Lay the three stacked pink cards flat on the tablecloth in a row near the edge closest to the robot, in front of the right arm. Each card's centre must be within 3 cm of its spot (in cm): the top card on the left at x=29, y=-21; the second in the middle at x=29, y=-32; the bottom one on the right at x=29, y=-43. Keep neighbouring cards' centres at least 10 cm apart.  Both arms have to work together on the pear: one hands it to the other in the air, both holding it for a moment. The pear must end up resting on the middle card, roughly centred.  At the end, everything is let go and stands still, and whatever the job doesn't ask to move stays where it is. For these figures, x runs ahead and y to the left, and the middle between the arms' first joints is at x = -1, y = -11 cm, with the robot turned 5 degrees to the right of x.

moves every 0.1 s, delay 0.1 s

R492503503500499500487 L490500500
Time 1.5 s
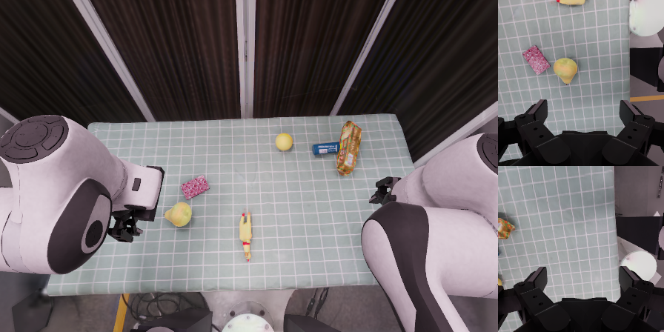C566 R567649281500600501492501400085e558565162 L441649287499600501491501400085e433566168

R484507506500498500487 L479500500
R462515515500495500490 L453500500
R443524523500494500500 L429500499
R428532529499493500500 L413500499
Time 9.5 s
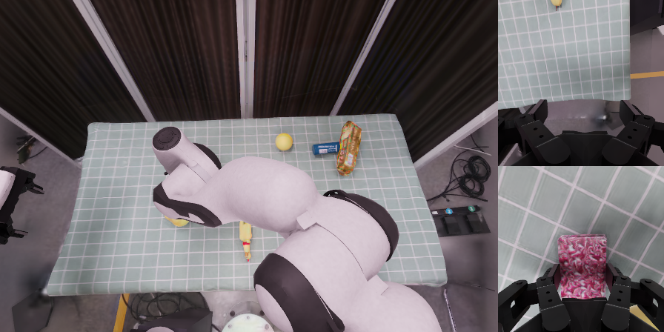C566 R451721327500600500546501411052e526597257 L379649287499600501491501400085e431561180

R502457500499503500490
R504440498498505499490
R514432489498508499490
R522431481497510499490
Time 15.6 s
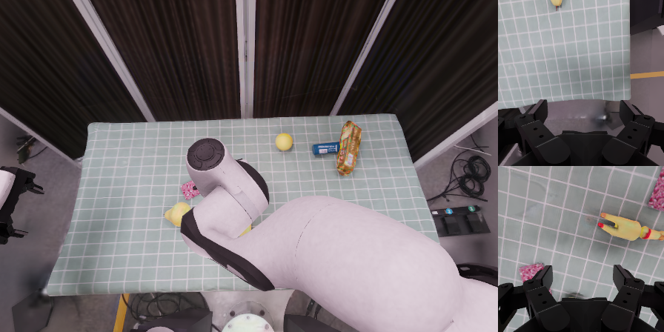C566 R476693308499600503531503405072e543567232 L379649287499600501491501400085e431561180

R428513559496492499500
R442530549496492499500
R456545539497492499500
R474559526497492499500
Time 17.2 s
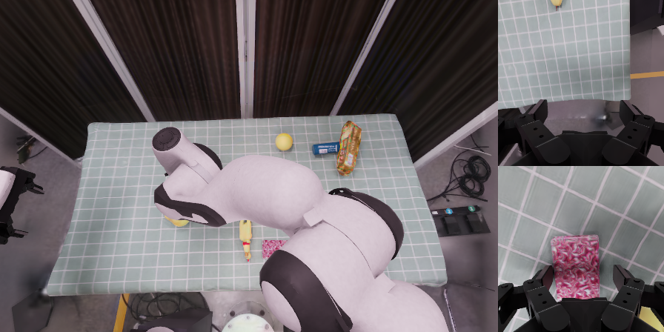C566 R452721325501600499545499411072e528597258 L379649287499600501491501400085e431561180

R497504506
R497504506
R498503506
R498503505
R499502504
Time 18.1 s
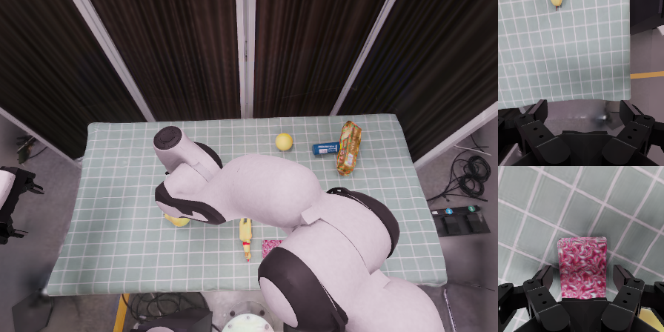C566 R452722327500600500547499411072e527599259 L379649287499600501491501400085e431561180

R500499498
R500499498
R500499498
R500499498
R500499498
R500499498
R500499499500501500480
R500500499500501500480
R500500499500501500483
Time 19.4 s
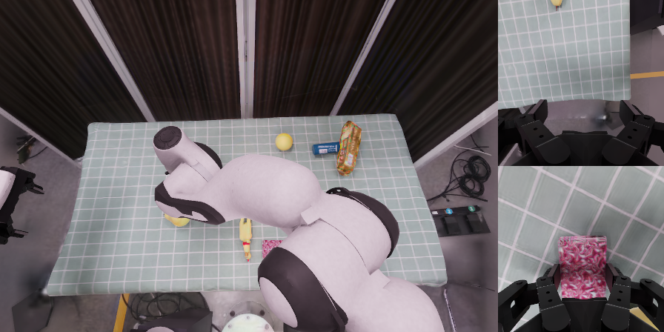C566 R452722327500600499546499411053e527599259 L379649287499600501491501400085e431561180

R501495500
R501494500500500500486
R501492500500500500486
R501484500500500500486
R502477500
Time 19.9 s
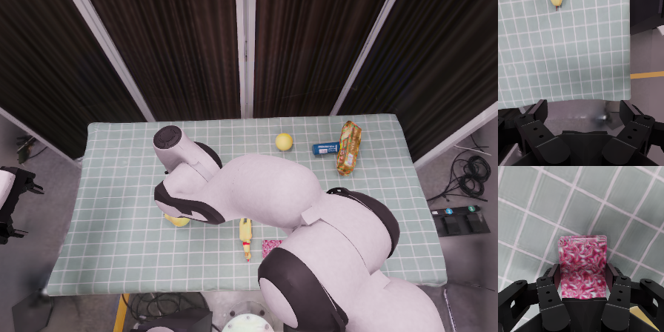C566 R451721327500600499546500411053e527598259 L379649287499600501491501400085e431561180

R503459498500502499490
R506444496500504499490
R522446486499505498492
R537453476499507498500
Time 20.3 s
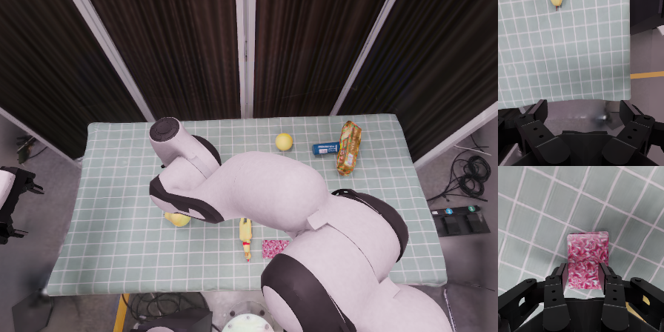C566 R450714329498600501544501410038e528595257 L379649287499600501491501400085e431561180

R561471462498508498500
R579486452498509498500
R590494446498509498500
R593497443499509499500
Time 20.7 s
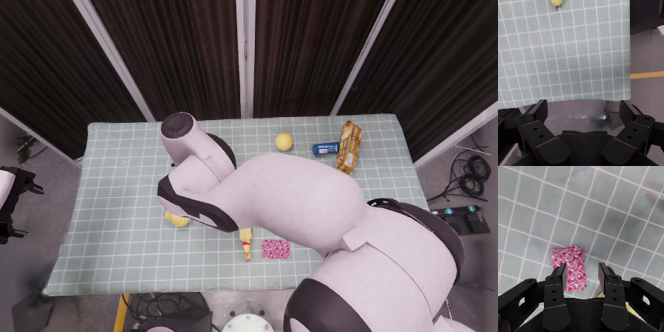C566 R464703323499600500537500407038e536581248 L379649287499600501491501400085e431561180

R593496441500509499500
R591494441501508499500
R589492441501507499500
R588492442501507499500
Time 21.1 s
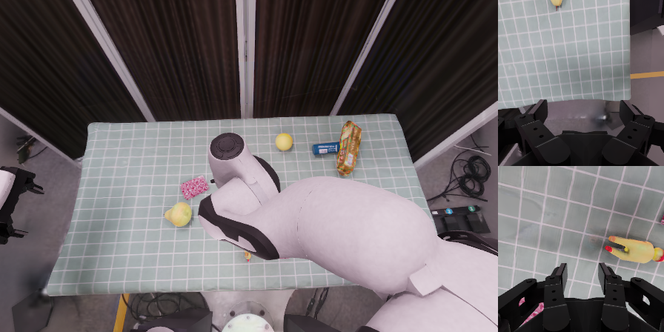C566 R491704310500600499526499403038e546569236 L379649287499600501491501400085e431561180

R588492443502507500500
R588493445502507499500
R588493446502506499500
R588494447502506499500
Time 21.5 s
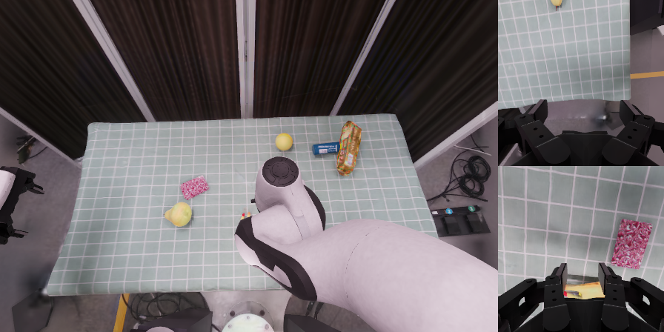C566 R516704295499600498516498401038e552561220 L379649287499600501491501400085e431561180

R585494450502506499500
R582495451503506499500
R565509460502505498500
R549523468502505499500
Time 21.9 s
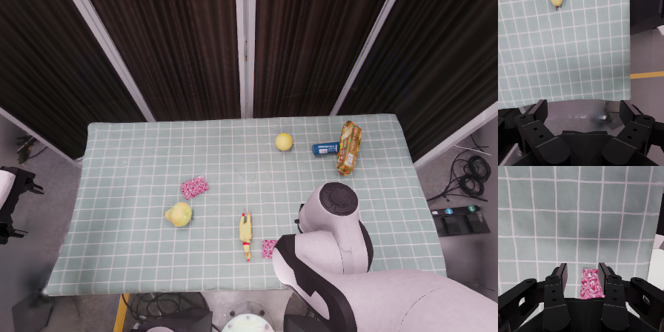C566 R538703284499600498508498400038e555558206 L379649287499600501491501400085e431561180

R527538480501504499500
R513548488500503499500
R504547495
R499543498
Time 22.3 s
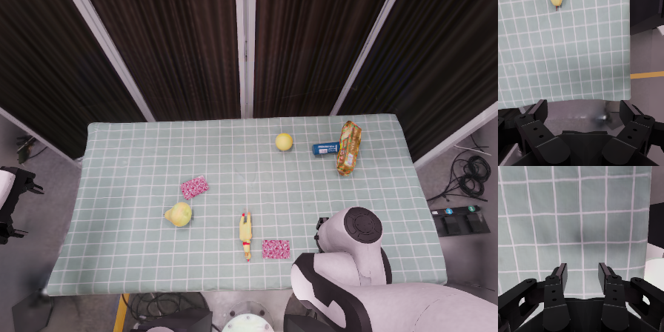C566 R551711276500600502501502400038e557558207 L379649287499600501491501400085e431561180

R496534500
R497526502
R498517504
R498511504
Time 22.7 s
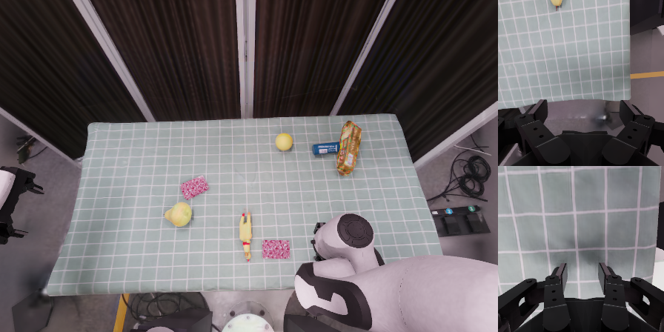C566 R551720275500600501500501400038e559561220 L379649287499600501491501400085e431561180

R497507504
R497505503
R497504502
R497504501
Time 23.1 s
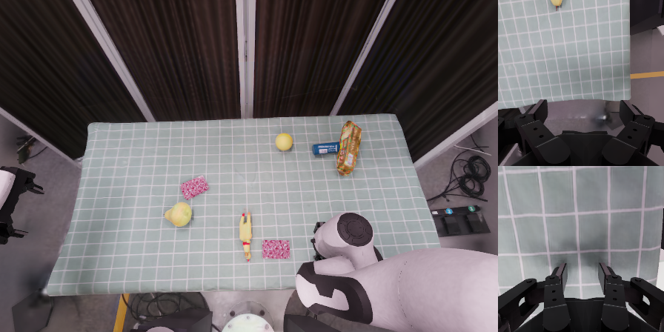C566 R551721275500600501500501400038e559562223 L379649287499600501491501400085e431561180

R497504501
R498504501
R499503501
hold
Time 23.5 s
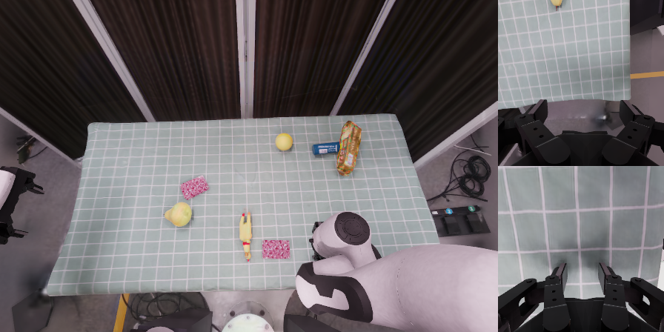C566 R550722276500600500501500400038e559562224 L379649287499600501491501400085e431561180

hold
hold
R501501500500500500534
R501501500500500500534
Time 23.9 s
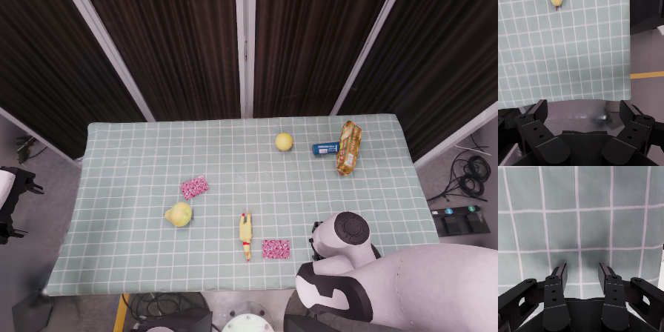C566 R550722276500600500501500400040e560562224 L379649287499600501491501400085e431561180

R501495500500500500531
R500489500500500500522
R500467500500498500513
R500446499500496500500
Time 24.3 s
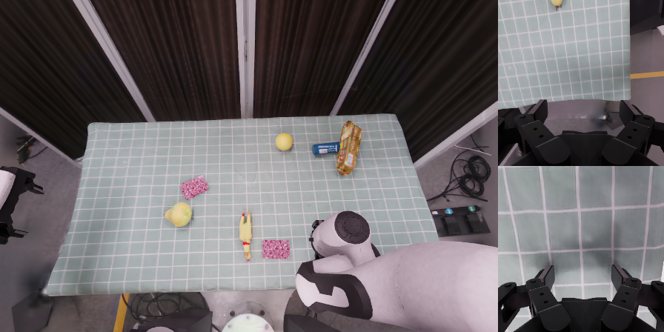C566 R550722276500600500500500400070e559562223 L379649287499600501491501400085e431561180

R491436502500493499500
R482433506501491499500
R459449514501490499500
R439467520501489500500
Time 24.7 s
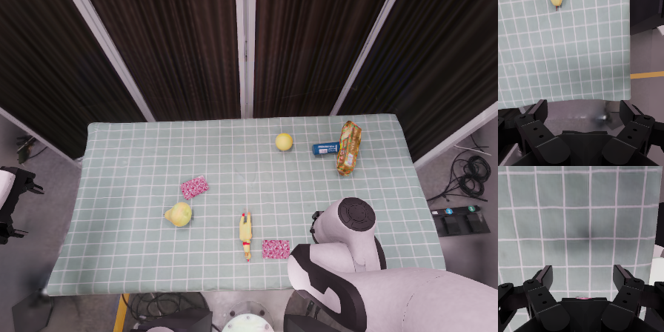C566 R548708280500600500505500400072e556558210 L379649287499600501491501400085e431561180

R424484526499489500500
R416494530498490501500
R415500534496491500500
R415503537496491500500
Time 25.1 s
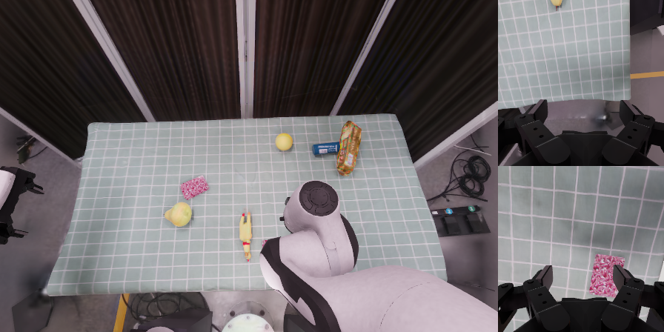C566 R527701290500600504516504401072e553559209 L379649287499600501491501400085e431561180

R416504539495492500500
R415504540496492500500
R415503540496491500500
R414501540496491499500
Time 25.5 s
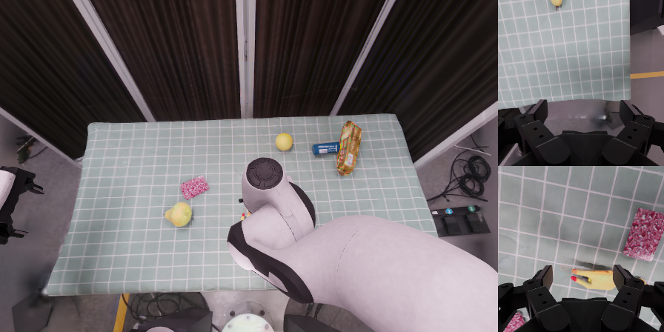C566 R505702300499600503524504403072e551562224 L379649287499600501491501400085e431561180

R414500540496491499500
R414499541497491498500
R414498542497491498500
R415498543498491498500
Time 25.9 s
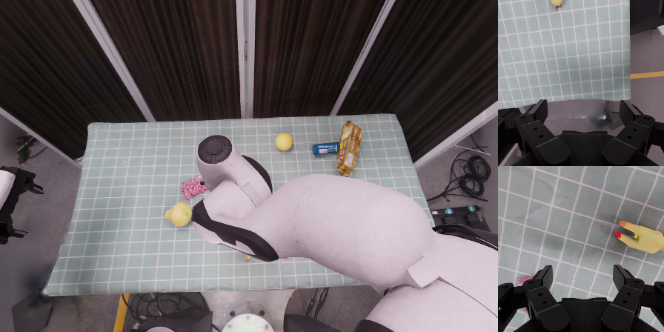C566 R477703313498600502534502406072e544573241 L379649287499600501491501400085e431561180

R425503539498491498500
R434507534498492498500
R455522523498493498500
R471534515499492498500
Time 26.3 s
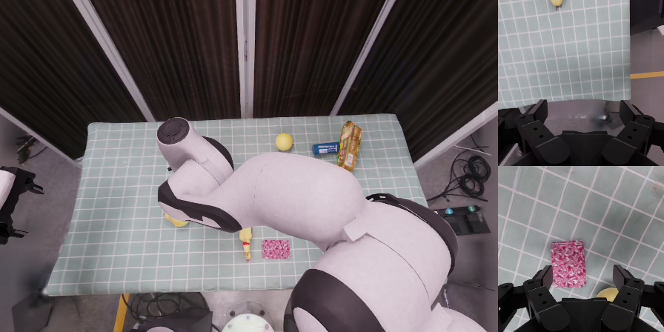C566 R457706324498600501542502409072e535586253 L379649287499600501491501400085e431561180

R485533507499493498500
R491526503499494499500
R491513503500496500500
R490503503501496501500
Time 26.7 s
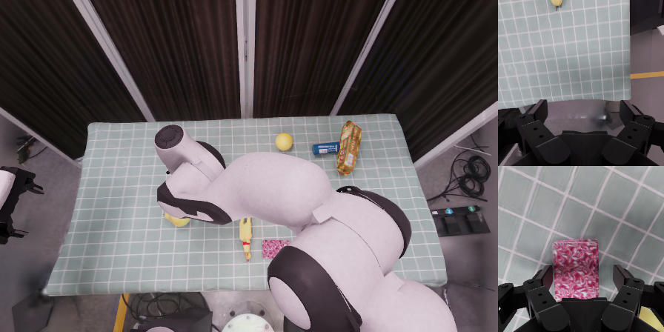C566 R454720326501600499545499410072e530596259 L379649287499600501491501400085e431561180

R490496502501496501500
R489493501501496501500
R490492500501496500500
R491492499501497500500
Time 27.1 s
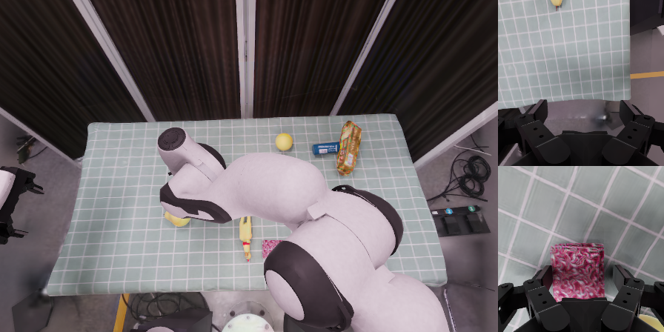C566 R453724327500600499545499411072e529599261 L379649287499600501491501400085e431561180

R491492499501497500500
R491492498501497500500
R491492498501497500500
R491493498501497500500
R491493498501497500500
R491493498501497500500
R491493498501497500500
R491493498501497500500
R491493498501497500500
R491493498501497500500
R491493498501497500500
R491493498501497501500
R491493498501497500500
R491493498501497500500
R491493498501497500500
R491493498501497501500
R491493498501497501500
R491493498501497501500
R491493498501497501500
R491493498501497501500
R491493498501497501500
R492490501
R493487503501498500500
R493487503
R493487503
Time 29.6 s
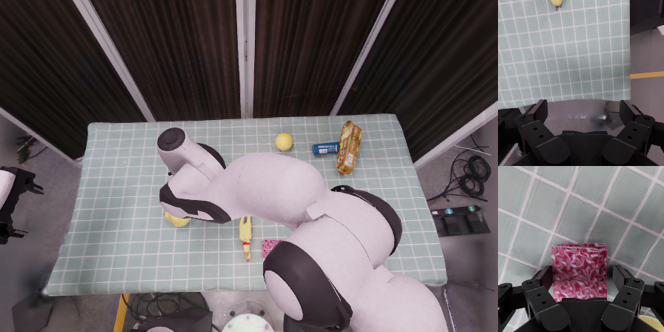C566 R453724327500600499545499411072e529600261 L379649287499600501491501400085e431561180

R493487503
R493487501
R493488499
R496490497
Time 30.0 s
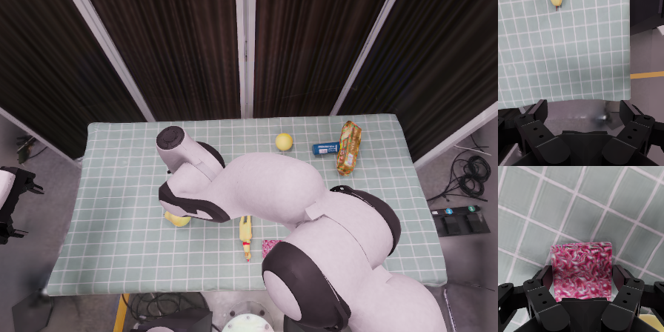C566 R452723329500600501545501411072e528600260 L379649287499600501491501400085e431561180

R499493496
R503494496
R504495497
R504496498
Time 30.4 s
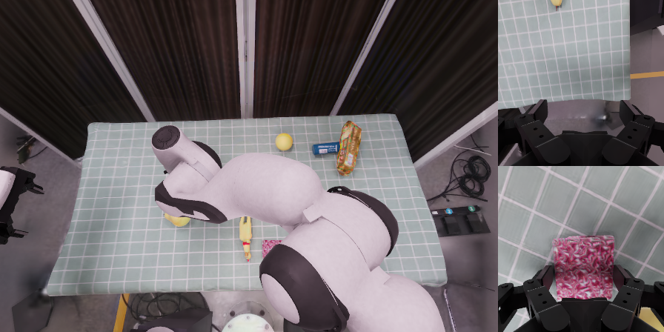C566 R451722329500600501547501412072e528599260 L379649287499600501491501400085e431561180

R503497498
R502499498
R501500497
R501501497
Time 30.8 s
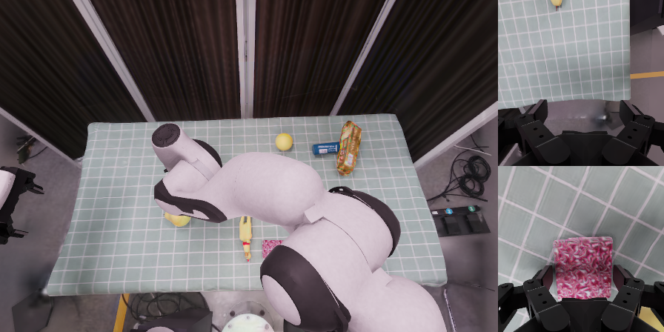C566 R451720329501600500547500411072e528599260 L379649287499600501491501400085e431561180

R501501498
hold
hold
hold
